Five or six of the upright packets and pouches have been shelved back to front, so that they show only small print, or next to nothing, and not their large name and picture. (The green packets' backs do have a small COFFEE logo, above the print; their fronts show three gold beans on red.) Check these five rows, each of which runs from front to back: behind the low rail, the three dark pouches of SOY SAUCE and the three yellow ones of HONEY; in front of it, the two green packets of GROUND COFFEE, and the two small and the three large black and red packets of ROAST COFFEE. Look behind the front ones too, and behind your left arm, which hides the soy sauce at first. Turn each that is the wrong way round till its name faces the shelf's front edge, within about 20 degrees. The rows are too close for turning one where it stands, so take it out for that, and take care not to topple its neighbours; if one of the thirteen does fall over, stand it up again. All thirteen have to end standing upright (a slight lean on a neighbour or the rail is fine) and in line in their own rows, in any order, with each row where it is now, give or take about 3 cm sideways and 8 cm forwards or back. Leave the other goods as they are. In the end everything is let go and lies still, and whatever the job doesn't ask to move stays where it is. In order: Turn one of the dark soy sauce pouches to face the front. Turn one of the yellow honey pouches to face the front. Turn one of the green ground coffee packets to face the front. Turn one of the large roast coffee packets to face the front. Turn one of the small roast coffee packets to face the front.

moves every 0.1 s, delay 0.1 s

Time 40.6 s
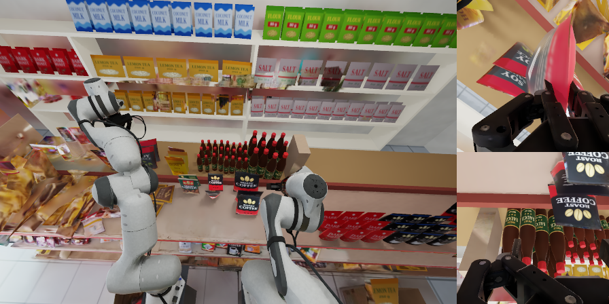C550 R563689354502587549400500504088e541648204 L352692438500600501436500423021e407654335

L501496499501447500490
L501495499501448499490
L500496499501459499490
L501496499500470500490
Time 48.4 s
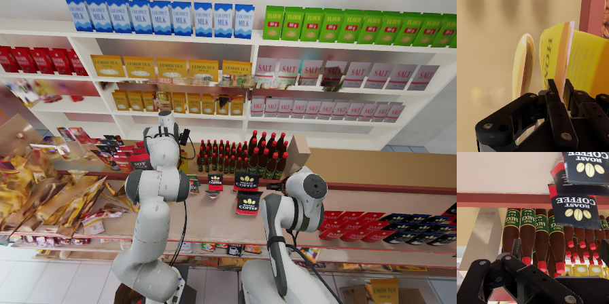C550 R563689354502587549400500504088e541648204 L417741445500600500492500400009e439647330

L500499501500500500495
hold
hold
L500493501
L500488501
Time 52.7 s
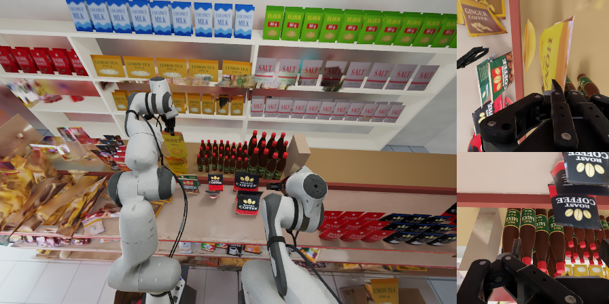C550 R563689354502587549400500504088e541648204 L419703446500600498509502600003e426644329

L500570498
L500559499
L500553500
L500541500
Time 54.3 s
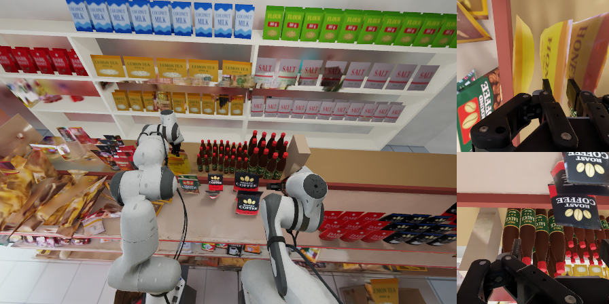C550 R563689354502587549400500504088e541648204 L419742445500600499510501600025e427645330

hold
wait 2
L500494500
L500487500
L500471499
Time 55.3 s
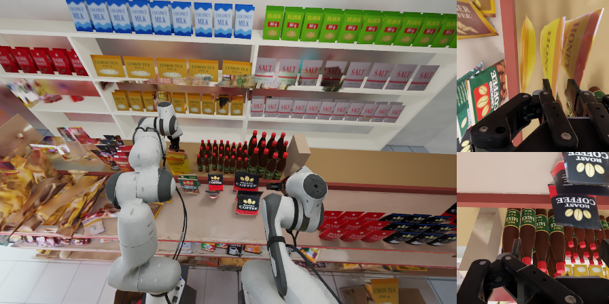C550 R563689354502587549400500504088e541648204 L422725441501600500509500600025e427637321

L527495448505498500500
L531506438506498500500
L531511437505497501500
L525520449504498501500
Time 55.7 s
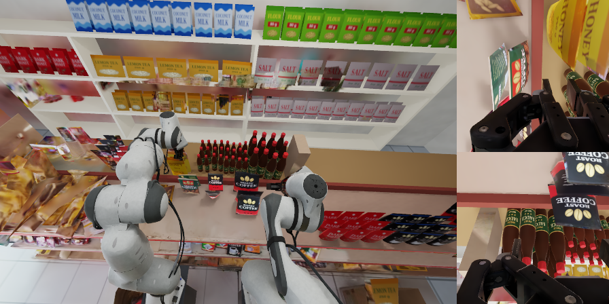C550 R563689354502587549400500504088e541648204 L434725417501600506505494600025e428626301

L521525460504498501500
L510523479503499500500
L505517489
L501505498
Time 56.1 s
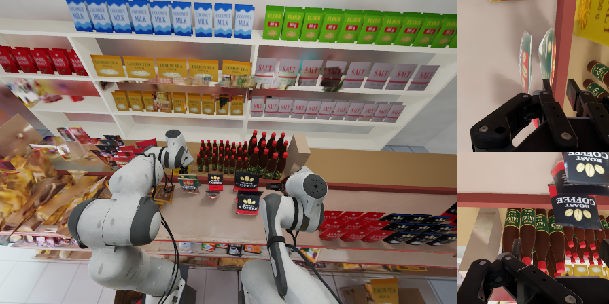C550 R563689354502587549400500504088e541648204 L439734406501599510504490599025e427622290

hold
hold
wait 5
L499507501
L500513503
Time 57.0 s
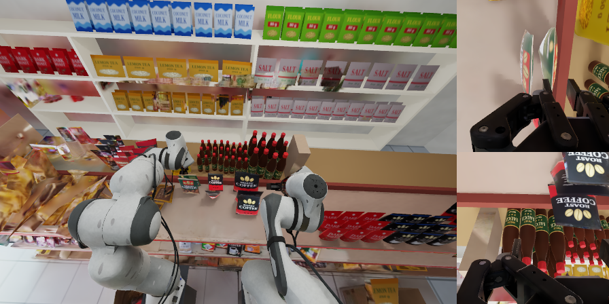C550 R563689354502587549400500504088e541648204 L439735406501599510504490599025e428623292

L500526505500501500500
L501534506
L500532504
L501526504
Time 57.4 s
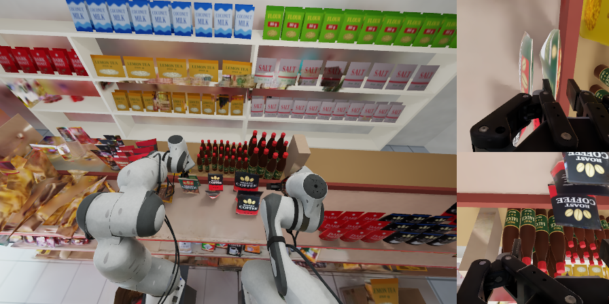C550 R563689354502587549400500504088e541648204 L439747407500600510505490599025e429624297

L501514502
L501510502
L500504501501501500476
L500501501501501500476
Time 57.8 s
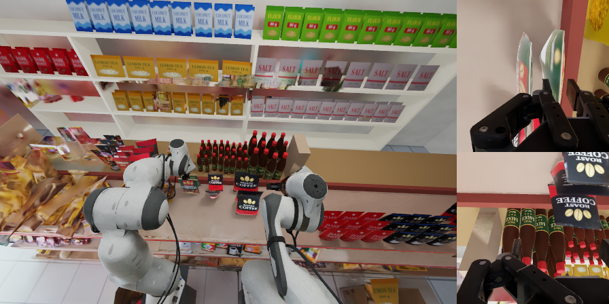C550 R563689354502587549400500504088e541648204 L440751408500600510505490599023e429625301

L500500500500500500480
L500500500500500500489
hold
hold
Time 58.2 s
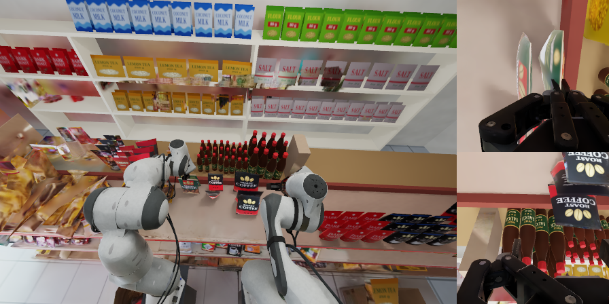C550 R563689354502587549400500504088e541648204 L440751408500599510505490599004e429625300

L500494500
L500489500
L500474500
L499464499
L499447499
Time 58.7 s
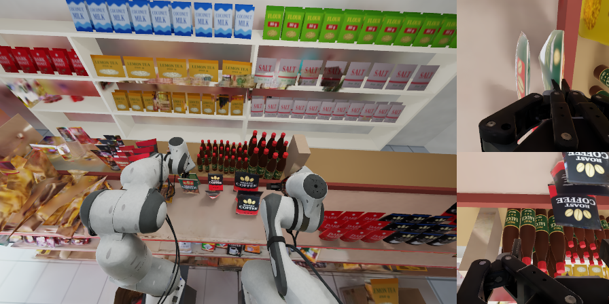C550 R563689354502587549400500504088e541648204 L440742408501599511506489599004e428624296

L499438498
L500429499
L500428499
L501431500499493500496
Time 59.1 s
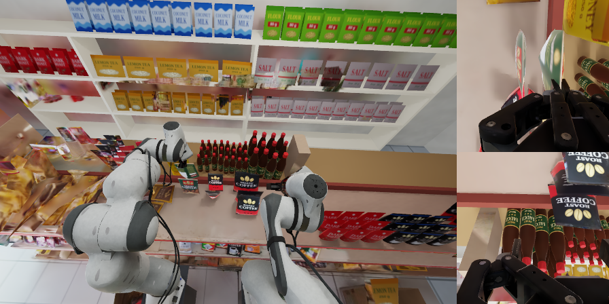C550 R563689354502587549400500504088e541648204 L439714408501599511506489599004e427621286

L500435501499487500496
L500449502499475500496
L500461503499464500496
L501480504499455501496
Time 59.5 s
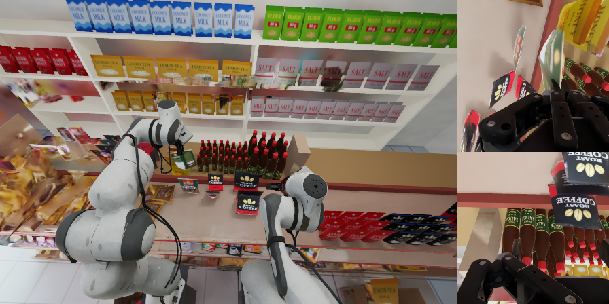C550 R563689354502587549400500504088e541648204 L439691408498599510469489595004e426621283

L502490505499453501496
L501498504499469501496
L500499504500467500496
L499499503500455500496
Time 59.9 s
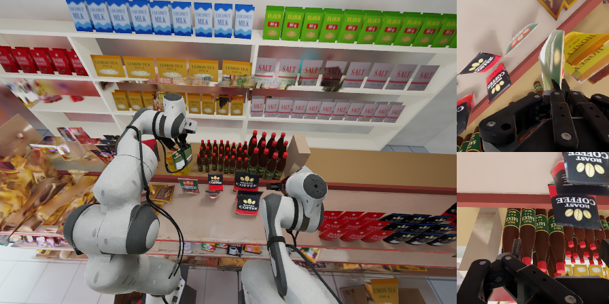C550 R563689354502587549400500504088e541648204 L439689410492599507422490562004e428621287

L501499502500469500496
L503499504499468501496
L500499503500453500496
L501500505499446500496
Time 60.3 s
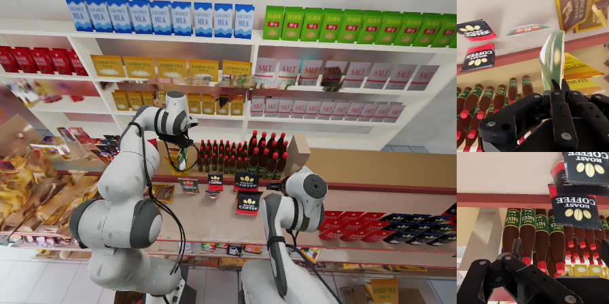C550 R563689354502587549400500504088e541648204 L439689411490599501401489507004e429622291

L503500507500445500496
L502499504500445500496
L501498504500444500496
L502499504499445499496
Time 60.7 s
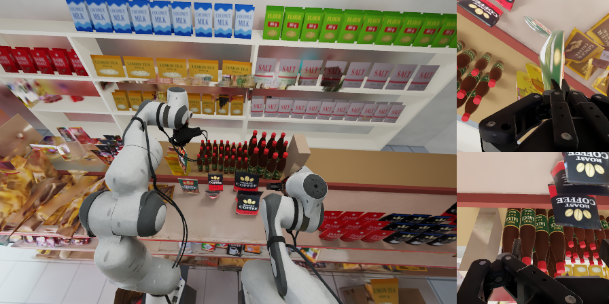C550 R563689354502587549400500504088e541648204 L439689413492599494427489433004e429625298

L503500505499446499496
L502500504500456499496
L503499503500466500496
L502499501500479500496
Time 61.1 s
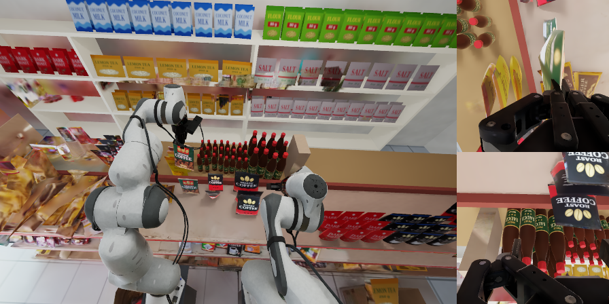C550 R563689354502587549400500504088e541648204 L439689414498599490485490402004e429626302

L502499501500489500496
L502500500500496500496
hold
hold
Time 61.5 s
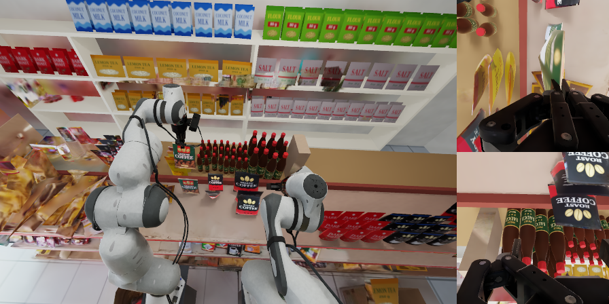C550 R563689354502587549400500504088e541648204 L440689415499599490494490401004e429626302

hold
hold
hold
hold
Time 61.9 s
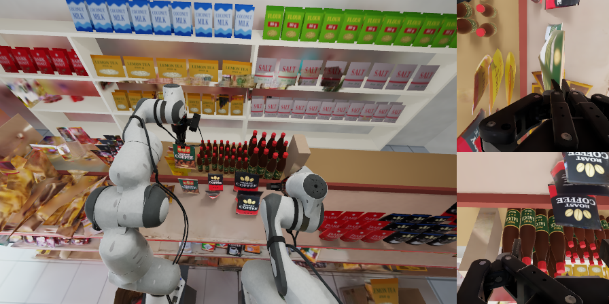C550 R563689354502587549400500504088e541648204 L440689415499599490494490401004e429626302

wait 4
L499506499
L499512499500499499496
L500530499
L500542499
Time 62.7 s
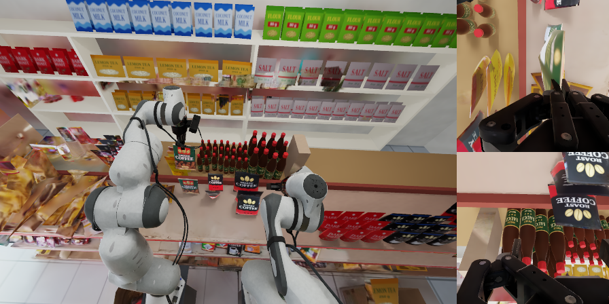C550 R563689354502587549400500504088e541648204 L440693414500599489495489401004e429626302

L501560499
L501568500
L500572501
L500570502
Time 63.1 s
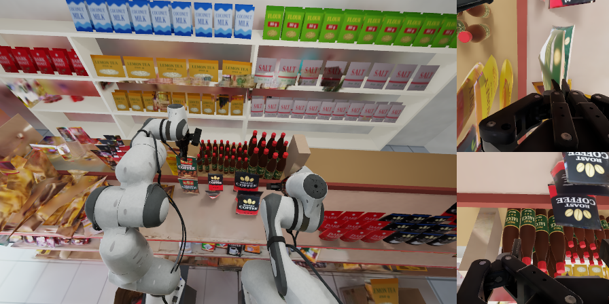C550 R563689354502587548400500504088e541648204 L440718413500599489495489401004e430627303

L500559502
L501552501
L501541501
L500535501
